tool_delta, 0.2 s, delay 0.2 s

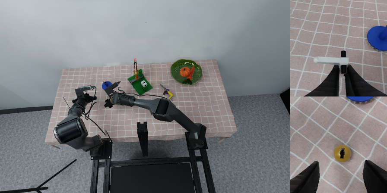R -234 938 460, -33 87 36, 78 3 63, 54. L -398 898 477, -12 68 73, 98 -1 18, 6. Camera 1011, -2 89 46, 100 2 0

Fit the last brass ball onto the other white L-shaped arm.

R495504518497498499501 L497495500503499500494
